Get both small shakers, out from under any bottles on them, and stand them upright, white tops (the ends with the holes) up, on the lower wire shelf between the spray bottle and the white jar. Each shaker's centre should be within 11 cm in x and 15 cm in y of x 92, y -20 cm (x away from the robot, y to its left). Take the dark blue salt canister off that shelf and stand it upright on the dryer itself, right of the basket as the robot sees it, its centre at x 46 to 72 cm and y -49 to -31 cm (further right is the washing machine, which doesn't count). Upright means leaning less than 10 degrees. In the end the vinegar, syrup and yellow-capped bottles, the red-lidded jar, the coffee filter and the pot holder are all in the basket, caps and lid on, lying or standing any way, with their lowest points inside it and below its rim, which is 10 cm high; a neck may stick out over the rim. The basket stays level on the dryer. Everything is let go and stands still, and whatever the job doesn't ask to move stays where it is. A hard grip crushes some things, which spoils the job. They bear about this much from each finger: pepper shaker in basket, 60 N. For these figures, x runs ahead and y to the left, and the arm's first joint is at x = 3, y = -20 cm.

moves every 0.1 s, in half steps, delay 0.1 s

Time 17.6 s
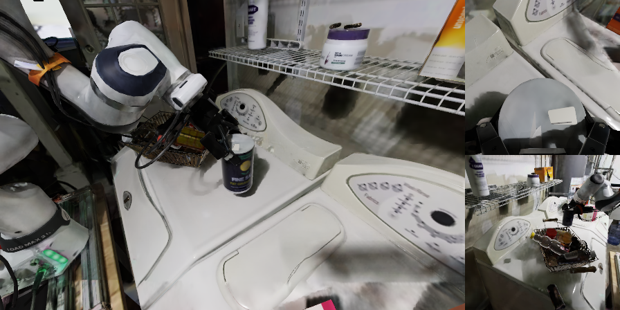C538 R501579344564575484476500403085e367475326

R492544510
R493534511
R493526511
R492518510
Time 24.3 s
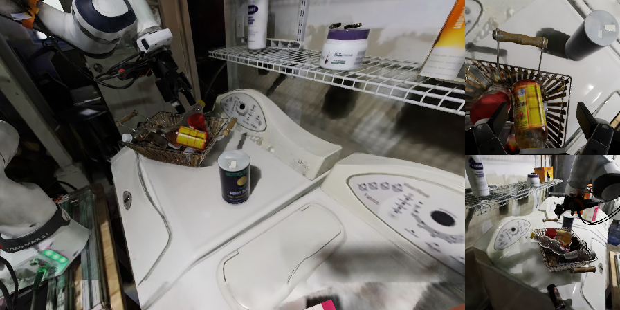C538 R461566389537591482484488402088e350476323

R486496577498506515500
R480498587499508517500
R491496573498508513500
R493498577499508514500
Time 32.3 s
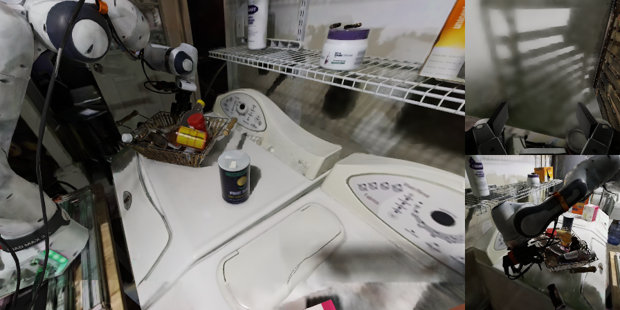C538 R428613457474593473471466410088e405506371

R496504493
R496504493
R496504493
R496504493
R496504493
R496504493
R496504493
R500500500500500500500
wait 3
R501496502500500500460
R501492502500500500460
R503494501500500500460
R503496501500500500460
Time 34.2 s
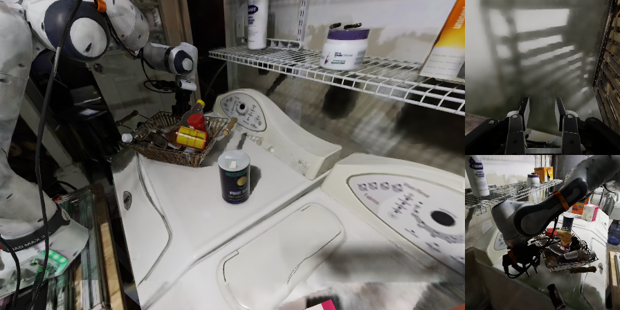C538 R428613457474593474471467410033e405505371

R502498503500498500471
R502496503500498500481
R503496505500498500491
R503496505
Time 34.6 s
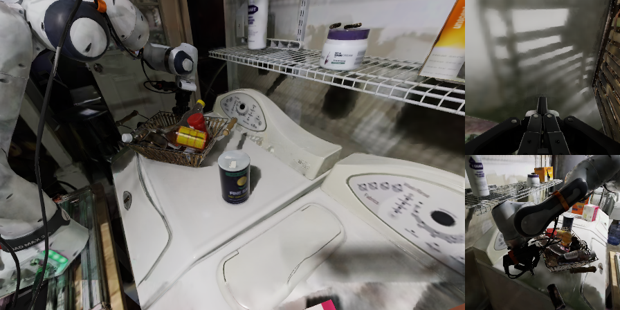C538 R428613456473593474471466410000e405505371

R503496505
R501496506
R500498504
hold
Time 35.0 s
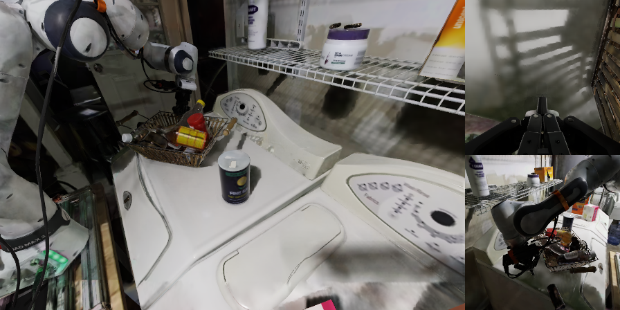C538 R428612457473593474471466410000e405505371

hold
R503504501
R503504501
R503504501
hold
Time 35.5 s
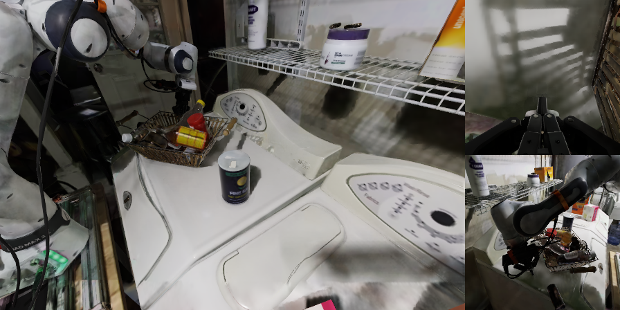C538 R428612457473593474472466410000e405505371

hold
hold
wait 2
R500498496496500500500
R499498491492500502500
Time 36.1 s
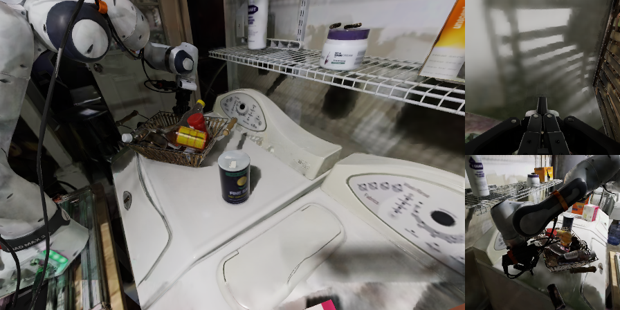C538 R428613457473593473472466410000e405506371

R498498489489500502500
R498500489489500502500
R497502490488500503500
R498502492488502503500
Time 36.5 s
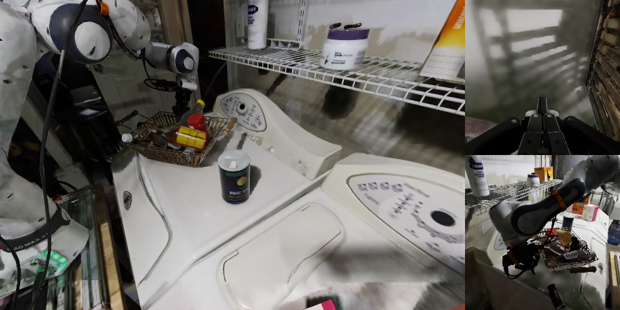C538 R427612455472591469473461412000e405507372

R498502492487502501500
R499502494487502501500
R498500492487502501500
R498500492487504501500
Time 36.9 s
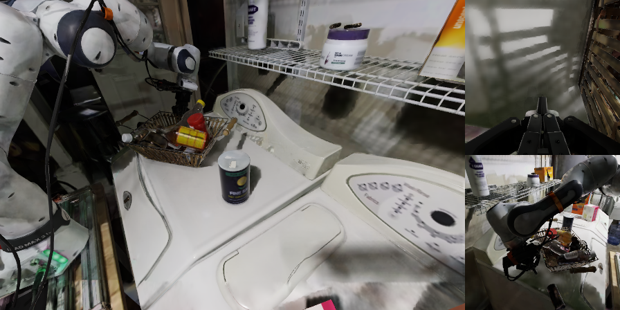C538 R427612453470588463475455414000e406509374

R498502492487504501500
R499502491487504501500
R499502491488504500500
R498502489488504500500
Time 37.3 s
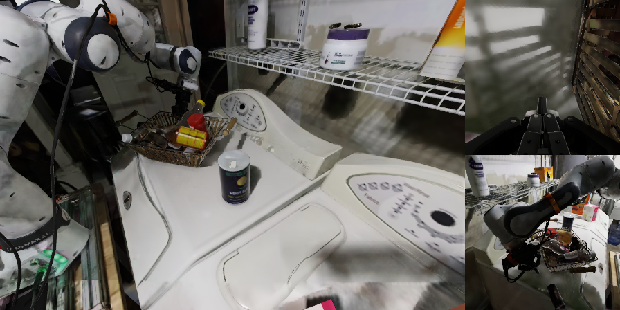C538 R426611451468584457476449417000e406512376

R497502488488504500500
R496502486490504499500
R497502490492504498500
R497502490492502498500
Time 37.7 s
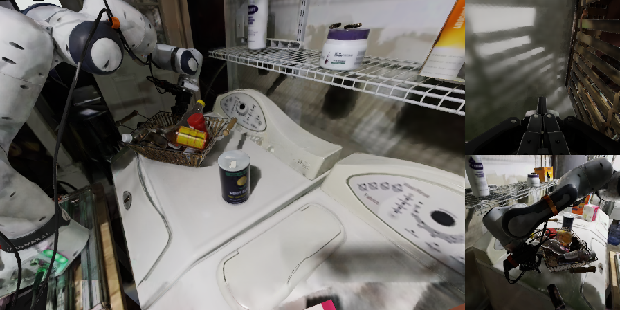C538 R425611448467582453477445420000e406513377

R497500488492502498500
R497502488495502499500
R496502486495504499500
R495502484493504497500
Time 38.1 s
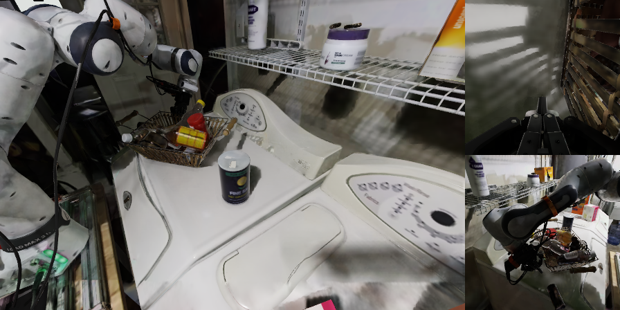C538 R425611446466580450478442422000e406514377

R494502483492504498500
R492502479492504498500
R500500500500500500500
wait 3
R498500497
R499500494
R499500494
R499500494
R499500494
R499500494
R499500494
R499500494
R499500494
R499500494
R499500494
R499500494
R501486506
R505474520
R501444544503500498500
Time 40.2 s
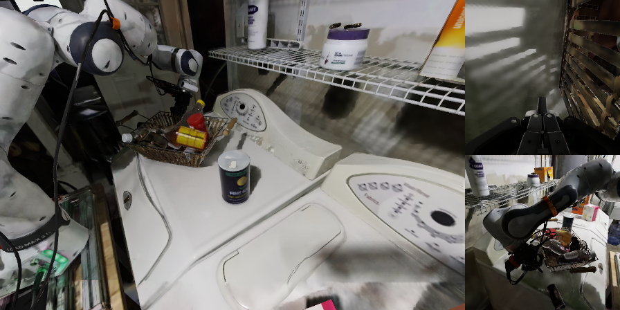C538 R425611446466579450478441422000e406514378

R497418568508500498500
R462404577519500493500
R431398575528500492500
R400398558532502490500
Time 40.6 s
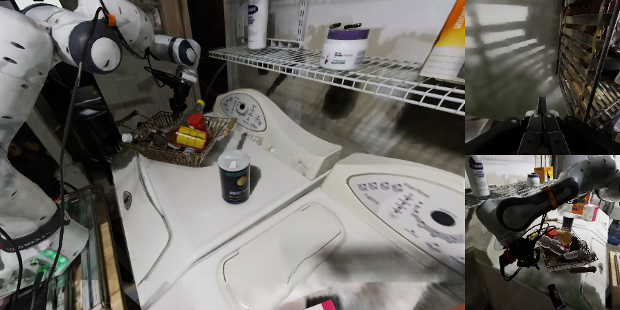C538 R423601452468582453478445419000e404512377

R387400545535506488500
R386420525532506487500
R397444508528508488500
R415466498523508491500
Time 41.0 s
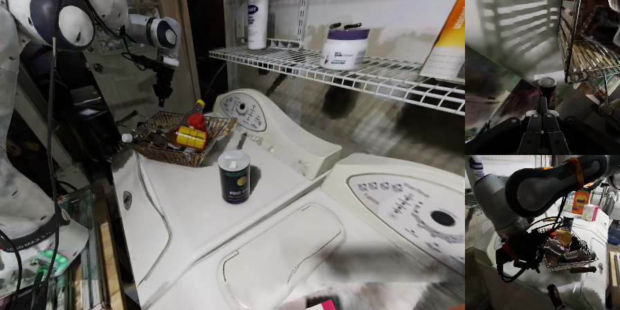C538 R408587459472590466478460411000e396499371

R439498492516508495500
R459520494511508498500
R473530498509508499500
R479530504507510500500
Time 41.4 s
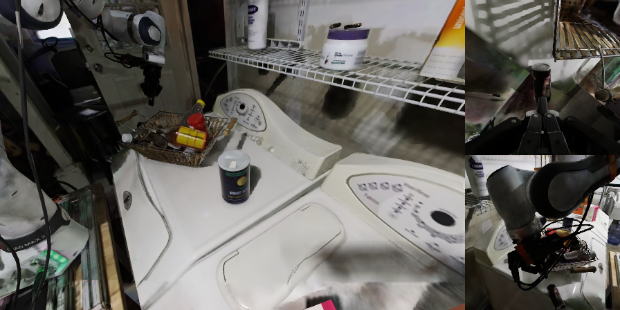C538 R400587457476593471477466409000e389491364

R482520509507510500500
R486512511507510500500
R488506514507508500500
R488504514507508500500
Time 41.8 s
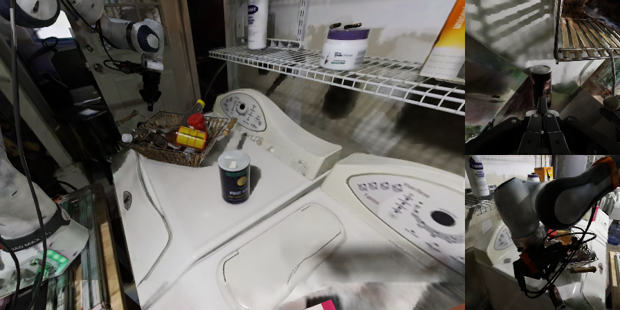C538 R398592455476593471477466409000e389491364

R488504514505508501500
R489504516507508503500
R492500517508508502500
R494496520508510502500
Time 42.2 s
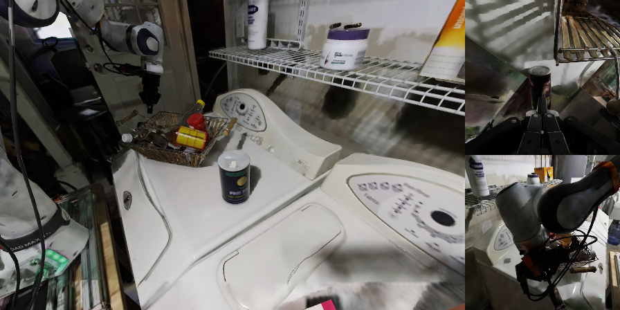C538 R397594454476593471477466409000e388490363

R494492520507508500500
R494488520505508501500
R494488520505508501500
R494488520505508501500
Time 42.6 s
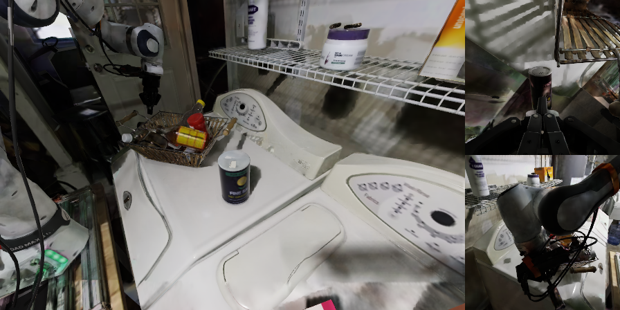C538 R397595454476593472476466409000e388490363

R495490519505508501500
R497492514504506500500
R499496510
R500498504
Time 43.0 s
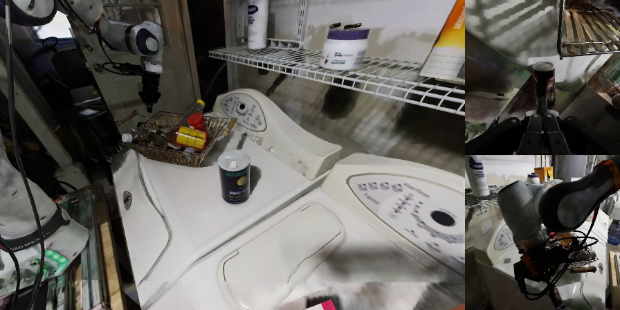C538 R396593456475593475473468409000e388490363

hold
R497508499500498500540
R496514498500498500540
R493516497500498500540
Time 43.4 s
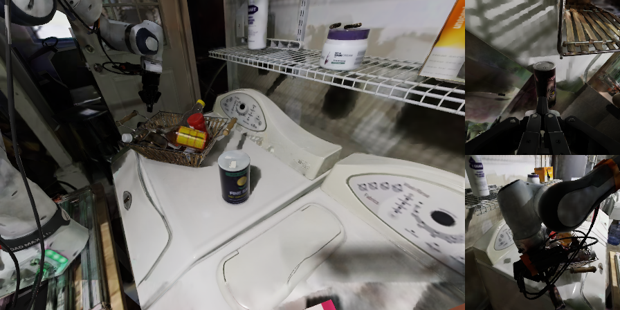C538 R396593457475594475473469409007e388490363

R492522495498498501540
R492524495498498501540
R492524495500498500540
R493524497500498500540
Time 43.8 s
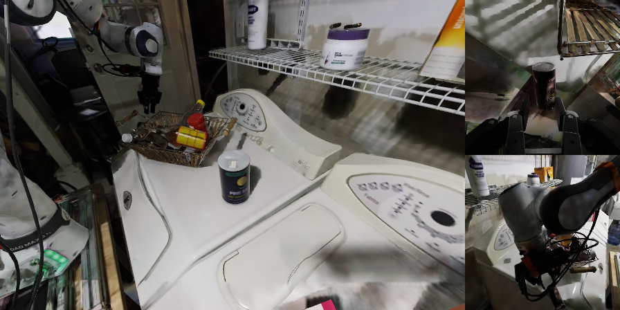C538 R396595456475594475473469409043e388490363

R492526495500498500540
R493524497500498500532
R492524495498498501523
R491526496498498501514
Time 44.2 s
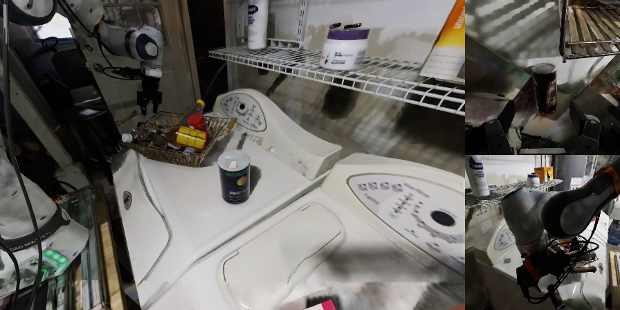C538 R395598455475594475473469409079e388490363

R492524498500498500505
R492526498
R492528498
R492526498
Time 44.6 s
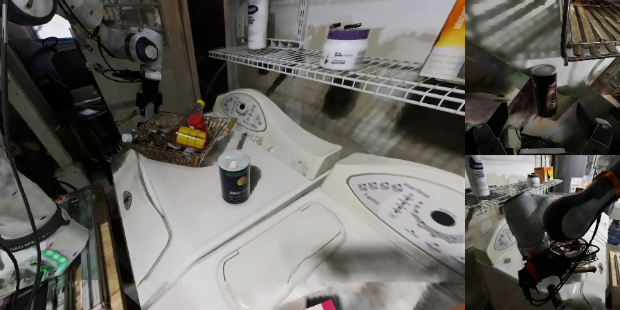C538 R395600454475594476473469409088e388490363

R492526498
R490526499
R490526499
R490528499
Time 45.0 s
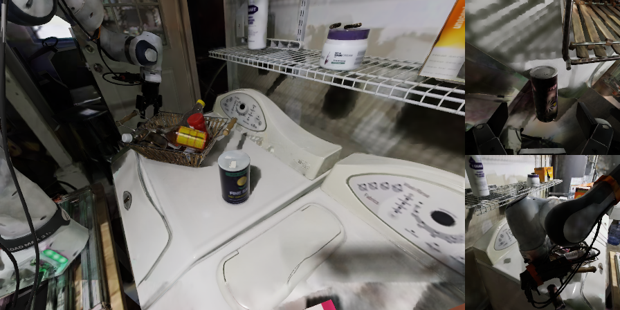C538 R394602454475594476473469409088e388490363

R490528499
R492528498
R492528498
R492528498
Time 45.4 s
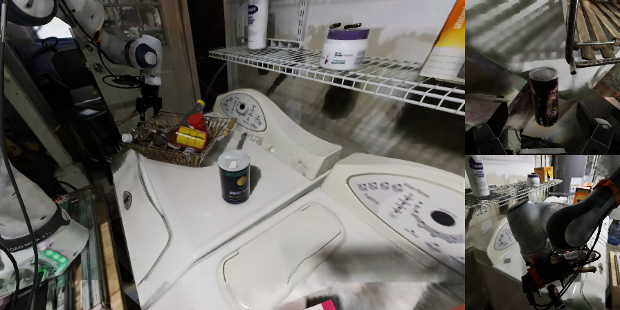C538 R393605453475594476473469409088e388490363

R490526499
R490528499
R490528499
R490528499
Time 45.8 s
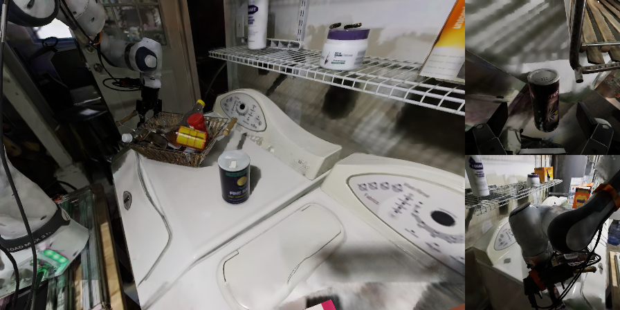C538 R393607452475594476473469409088e388490363

R490528499
R490528499
R490526499
R493520500
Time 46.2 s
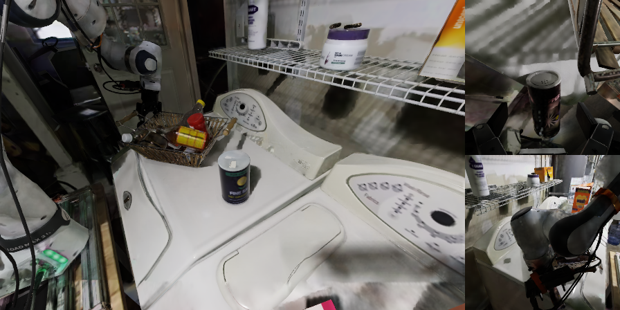C538 R392610452475594476473469409088e388491364

R494516501
R495512503
R495512503
R497510502
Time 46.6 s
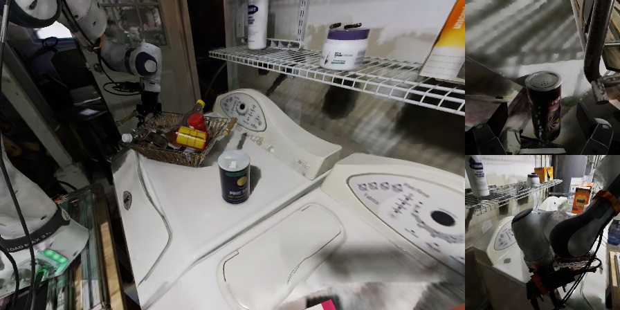C538 R391611451475594476473469409088e388491364

R499508503
R502504503
R504500502
R504498502
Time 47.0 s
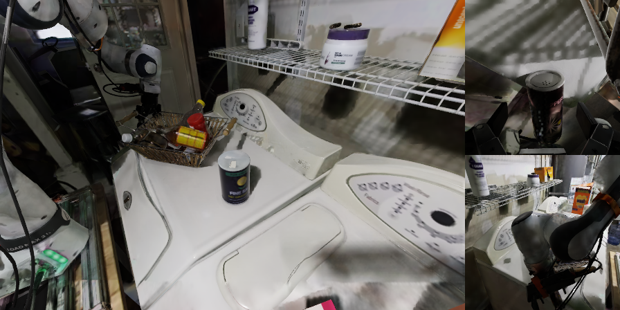C538 R391612451474593475473469409088e388491365

R504498502
R504498502
R504498502
hold
hold
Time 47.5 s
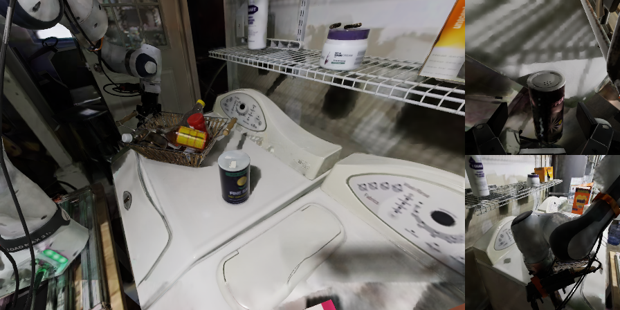C538 R391612452475594476473469409088e389491365

hold
hold
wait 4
R501498497498500501460
R501500497498500501460
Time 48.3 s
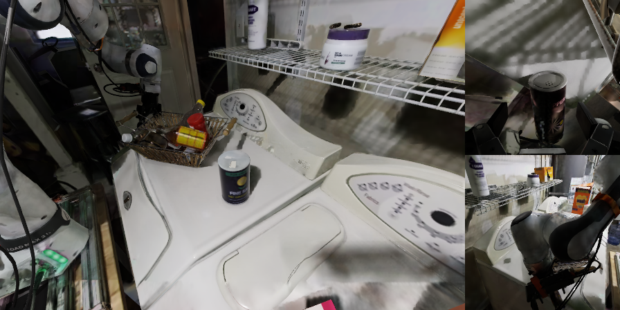C538 R391612452475594476474469409087e389492365

R501500497498500501460
R500500496498500501460
R501498497498500501460
R501498497500500500460
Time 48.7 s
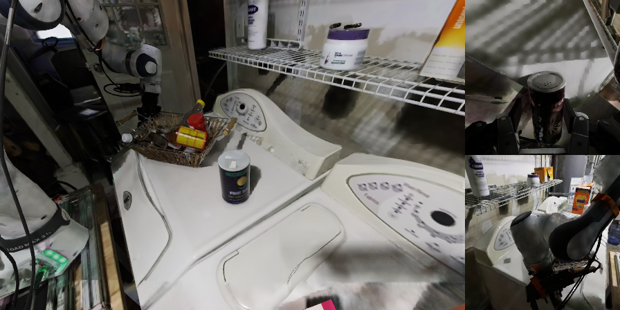C538 R391612452475594475474469409052e389492365

R500498500500500500460
R499500498500500500460
R499500498500500500460
R499500498500500500460
